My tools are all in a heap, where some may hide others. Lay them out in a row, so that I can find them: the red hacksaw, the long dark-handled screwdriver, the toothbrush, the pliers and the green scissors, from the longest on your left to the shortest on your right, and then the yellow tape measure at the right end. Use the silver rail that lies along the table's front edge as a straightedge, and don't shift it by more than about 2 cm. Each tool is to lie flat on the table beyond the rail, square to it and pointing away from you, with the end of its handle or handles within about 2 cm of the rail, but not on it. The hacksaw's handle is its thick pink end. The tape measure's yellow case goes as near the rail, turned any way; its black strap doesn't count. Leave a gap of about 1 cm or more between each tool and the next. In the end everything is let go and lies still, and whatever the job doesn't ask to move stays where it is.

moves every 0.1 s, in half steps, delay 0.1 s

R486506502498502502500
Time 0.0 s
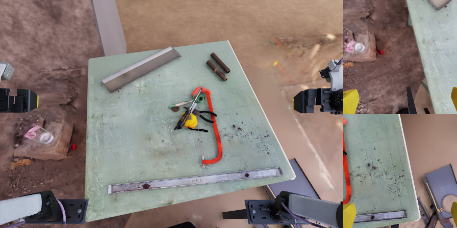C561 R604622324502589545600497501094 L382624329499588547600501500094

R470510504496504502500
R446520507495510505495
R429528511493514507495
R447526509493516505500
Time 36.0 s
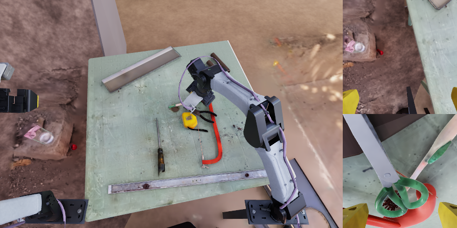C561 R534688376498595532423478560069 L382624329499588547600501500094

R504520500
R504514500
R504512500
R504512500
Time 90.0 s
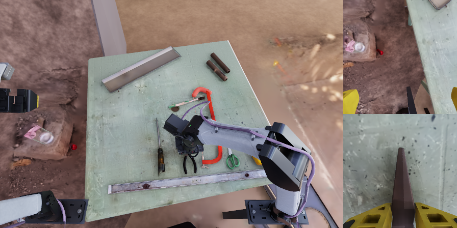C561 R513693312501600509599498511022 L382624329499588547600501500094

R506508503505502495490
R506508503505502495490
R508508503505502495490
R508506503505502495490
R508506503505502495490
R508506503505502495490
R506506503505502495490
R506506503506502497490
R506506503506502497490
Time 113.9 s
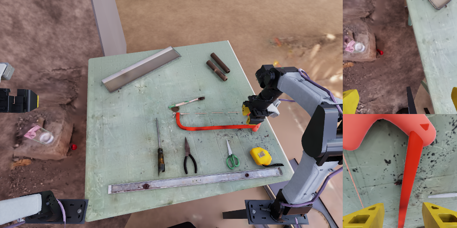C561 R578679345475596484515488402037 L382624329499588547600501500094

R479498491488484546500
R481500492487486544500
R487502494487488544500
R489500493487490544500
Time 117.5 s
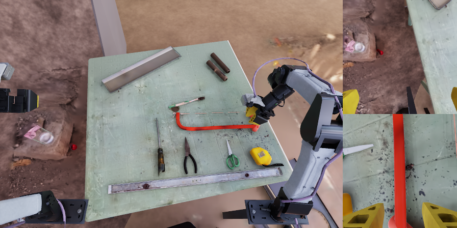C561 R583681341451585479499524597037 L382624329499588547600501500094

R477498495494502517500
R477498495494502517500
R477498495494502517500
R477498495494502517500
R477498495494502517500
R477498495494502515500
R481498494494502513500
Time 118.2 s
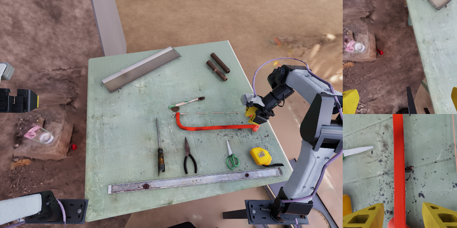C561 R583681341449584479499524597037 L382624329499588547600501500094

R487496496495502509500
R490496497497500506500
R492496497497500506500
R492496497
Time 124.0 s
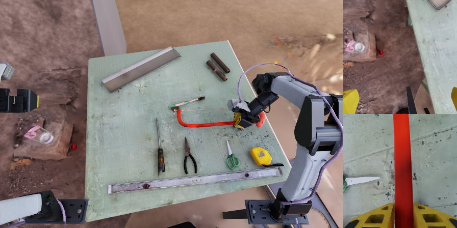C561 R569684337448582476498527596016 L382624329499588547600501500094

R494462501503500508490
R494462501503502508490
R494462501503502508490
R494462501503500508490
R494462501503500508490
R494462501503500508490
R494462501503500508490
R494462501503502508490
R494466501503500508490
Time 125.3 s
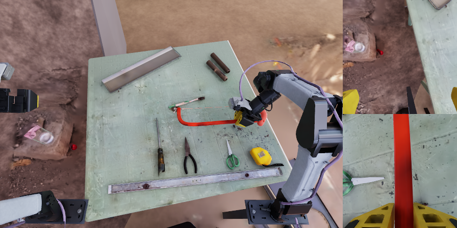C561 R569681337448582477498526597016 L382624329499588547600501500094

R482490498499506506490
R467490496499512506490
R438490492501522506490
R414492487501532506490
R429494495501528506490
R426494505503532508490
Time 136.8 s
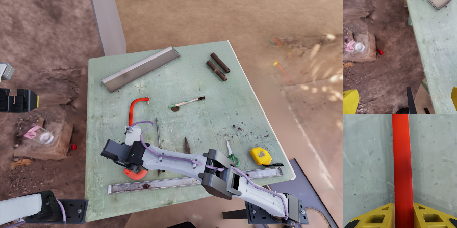C561 R453694314477583551597524505016 L382624329499588547600501500094

R493492511504500503490
R493492511504500503490
R493492511504500503490
R493492511504500503490
R493492511
R493492509
R495494507
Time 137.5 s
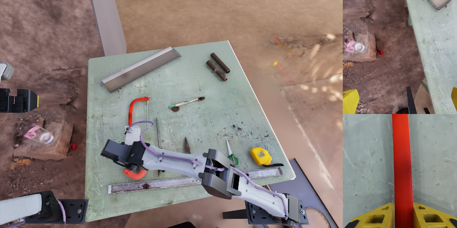C561 R452693315476583551597524506016 L382624329499588547600501500094

R497494504
R497494504
R497494504
R497494506
R497496506
R497496504
R497496504
R497496504
R497496504
R497496504
R496496502
R496496502
R496494502502500502517
R497496504502502502517
R499496504502502502515
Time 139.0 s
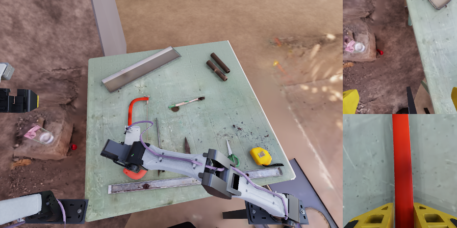C561 R452693315476581553597525506024 L382624329499588547600501500094

R504506500
R509514495495498495500
R509516493495498495500
R513500492495498495500
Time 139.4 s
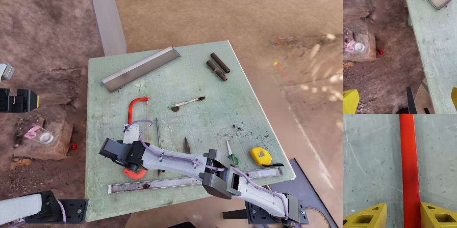C561 R451691316474580555596527506032 L382624329499588547600501500094

R517486492495498495500
R527460493493498495500
R537432493493498495500
R539430491493498495500
R562436492491498493500
R584458494488498487500
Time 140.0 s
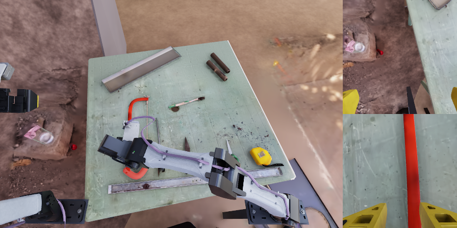C561 R452681317472578556596529507032 L382624329499588547600501500094

R602476493486496484500
R602482495484496488509 L508504503500502500500
R600486492483494490509 L517510506498506500500
R595490488481492492505 L523514509498508500500
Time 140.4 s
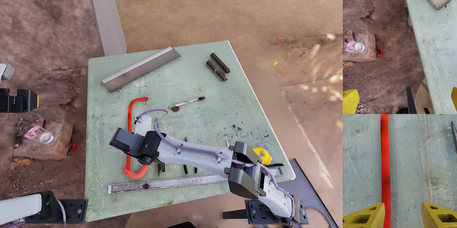C561 R466675318478581555597523505038 L382624329499588547600501500094

R567496486483492496500 L519514508
R566500484483492494505 L526520513498506498495
R574504483483492494505 L537524520498510498495
R592506480481492490500 L549530524498514498500
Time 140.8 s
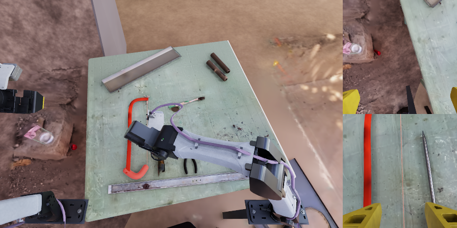C561 R477672319479583552598521505044 L387626330502589546600500494092

R574502483481494494500 L537524520498510498500
R573496485483494496506 L541530525498510498494
R578500480481492494506 L552536530498512498494
R596506476479490491500 L567544534498518498500
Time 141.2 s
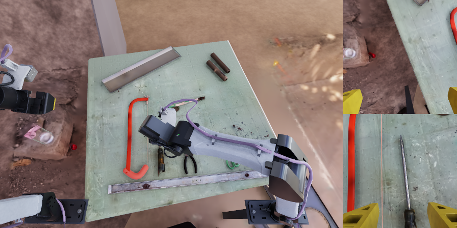C561 R489670320481585550598520505049 L394629332507589544599500486086

R576506480481492492500 L550534528498514498500
R578506480481492492505 L548532530500512498495
R583510473479492491505 L556534531502514498495
R601514471476492489500 L571542535500520496500
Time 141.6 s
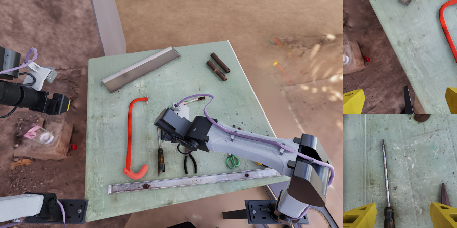C561 R500667321481586548598518505054 L403635336511590542597499477081

R581512474479492491500 L556536529500514498500
R581510472479492491505 L552536532500514496494
R585514467476490489505 L560536531501516496494
R602518465474492487500 L573542533501520494500
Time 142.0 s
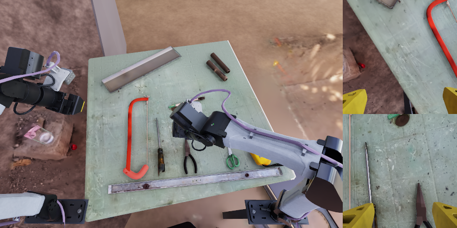C561 R511665323483587545598517505058 L413640340515590540594498467076

R585518467476492489500 L562536527499516494500
R583514467476492489506 L560536527499516494495
R584516463474490489506 L564534530501518494495
R600518461472490487500 L577542533501524494500
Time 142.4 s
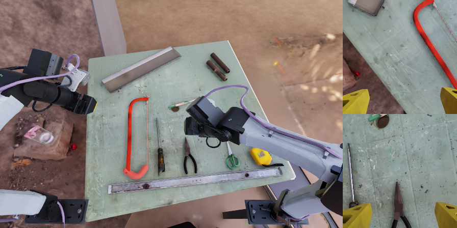C561 R523663324485589543599514505064 L422645344521590538591497459071

R582520462474492489500 L564536524501520494500
R580518460475492491505 L562538525501520494494
R581520458473490491505 L566538526503522494494
R595518456470490490500 L578544530503526494500
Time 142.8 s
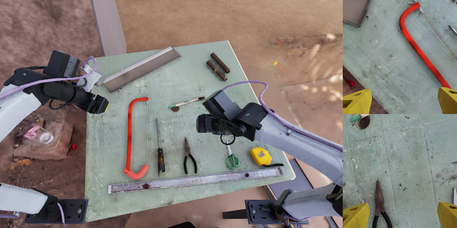C561 R534661325488591540599511505069 L432651347526590536587495450066

R580518460475492491500 L565538522503522496500
R575516456475490493506 L565536524503522494495
R577520454473490493506 L568532528505522493495
R589518455471490492500 L579540532505526493500
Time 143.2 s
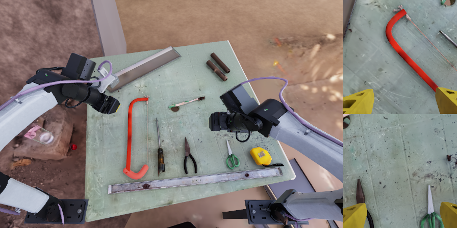C561 R547659325491592537600507505074 L442657350531589533581493442061

R571518455473492493500 L566532526505522493500
R566518451471490496505 L568522528509522491494
R570518451471488496505 L573516533513524488494
R583516453469490498500 L585524538513526488500
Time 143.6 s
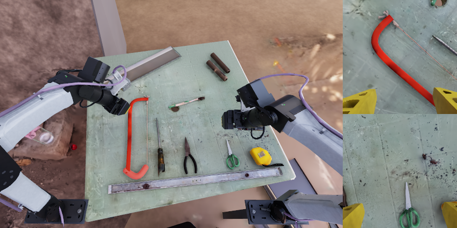C561 R559658326495594534600503504079 L451664353536588530575492434056

R563516454474492499500 L572522529509522491500
R557514453472490500505 L572522529509522491495
R559510454472488501505 L574520531511524489495
R573506459472490501500 L585524538513528488500
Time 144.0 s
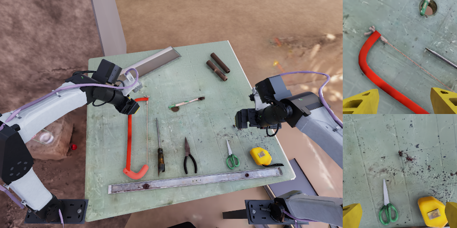C561 R572658326500596529600499504083 L461669357541587528567492427051

R554502463478492503500 L570522528509522491500
R542500463478488505505 L572524525509524491494
R542502463478488505505 L576524527511526489494
R556498465476490505500 L589528533513528488500
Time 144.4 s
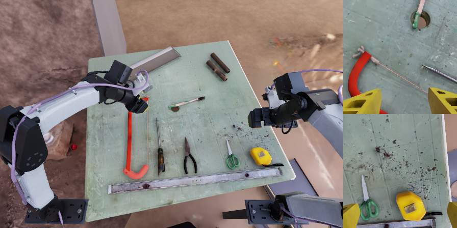C561 R584657325503597525600496504088 L471674361546585526560492420046

R538504467479492507500 L569524524511524491500
R528508466477490507500 L571526521511524491495
R524514467477490509500 L571524523511524489495
R528512468477492509500 L578524529512526486500
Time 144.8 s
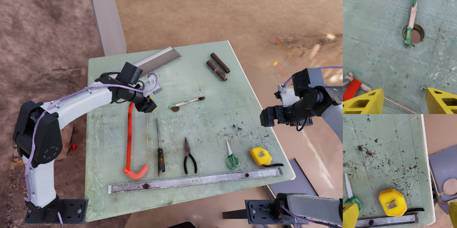C561 R594654325506597523600493505089 L481679365552582524551494414041

R516512470479494511500 L559520519509520491500
R504512469479494511505 L552520510507518491500
R498514470481494510505 L548514510507518491500
R500514470481496512500 L548512514509516491500
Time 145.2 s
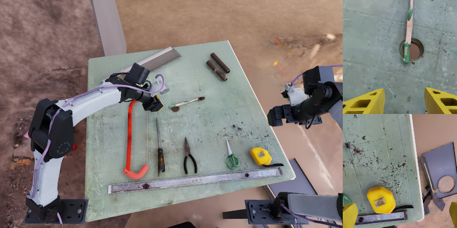C561 R600654325508598520599491506092 L489682368556580523543495410040

R500514470481498512500 L546516512507516493500
R494514470481498512500 L537516507505514493500
R486514471484496514500 L533514506503512494495
R480516472484498514500 L529512504503512496495
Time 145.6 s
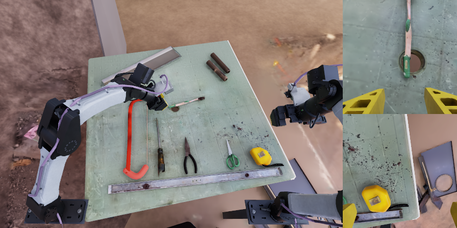C561 R603653325508598519599490507093 L493684370559578522539497408039

R480516472484498514500 L531512506503512496500
R480514472484498514500 L533514504503512496500
R478514472486498514500 L530518500503512496500
R478514472486500514500 L524516497501510496500
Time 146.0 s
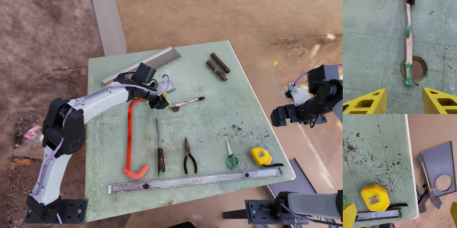C561 R603653325509598519599490507093 L496685371561576522536498407036

R478516472486500514500 L520512498501508496500
R478516472486500516500 L518508500501506496500
R478516472486500516500 L516506500501506496500
R478516472486500514500 L516506500501506496500
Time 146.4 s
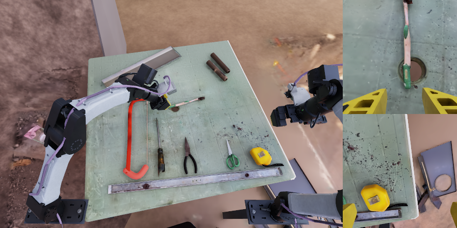C561 R603653325509598519599490507093 L497686371561576521535498406036

R480516472486500514500 L516506500501506496500
R480516472486500514500 L516506500500506496500
R478516472486500514500 L516506500500506496500
R478516472486500514500 L514508498500506496500
R478516472486500516500 L512512497
R478516472486500516500 L512512497
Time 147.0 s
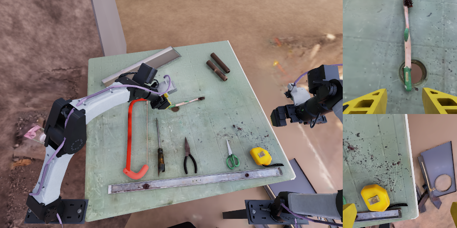C561 R603653325509598519599490507093 L498685371562576522534499406036

R478516472486500514500 L512512497
R480516472486500514500 L512512497
R480516472486500514500 L512512497
R478516472486500514500 L512512497
R478516472486500514500 L510512497
R478516472486500516500 L508506499
R478516472486500516500 L506498499
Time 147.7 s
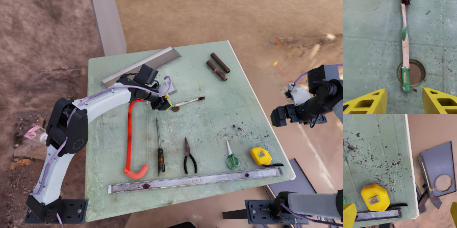C561 R603653325509598519599490507093 L498687371562576520533497406036

R478516472486500514500 L504494501
R480516472486500514500 L504494501
R480516472486500514500 L504494501
R478516472486500514500 L504494501
R478516472486500514500 L504494501
R478516472486500514500 L504494501
R478516472486500516500 L504494501
R478516472486500516500 L504494501
R481514474486500514500 L504494501
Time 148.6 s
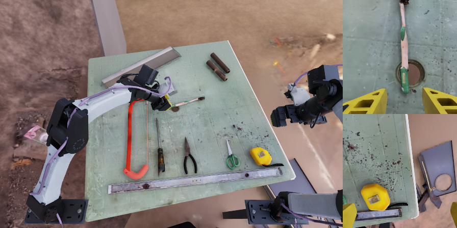C561 R603653325508598518599490508093 L499687371562576519533497405036

R483514478487500512500 L504494501
R485514478487500512500 L502494502
R485514480489500511500
R485514480489500511500
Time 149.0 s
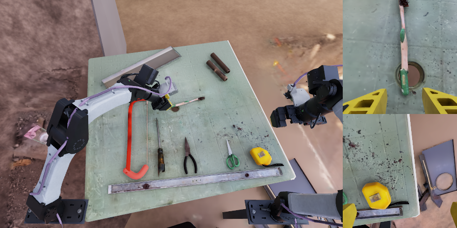C561 R603654324508598517599491508093 L499687371563575519532498405036

R483514480489500511500
R483514480489500511500 L511510505
R484514482489500511500 L521520507
R485514480489500511500 L531534508
R485514480489500511500 L533544506
R483514480489500511500 L529544504
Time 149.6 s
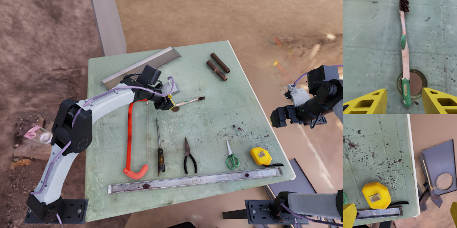C561 R603654324508598517599491508093 L503689372564574520531499405036

R483514480489500511500 L517530506
R483514480489500511500 L511520509500494502500
R483514480489500511500 L510516513500492502500
R483514480489500511500 L510516515500492502500
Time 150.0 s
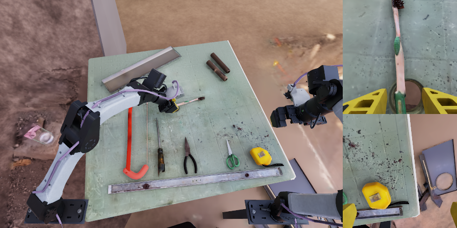C561 R603654324507598517599491508093 L507693372564575518529498404036

R488512481489500509500 L509520511498494502500
R490512485491500507500 L507524507498494502500
R495510489493502505500 L505526505499494504500
R497508492 L505526505499494504500
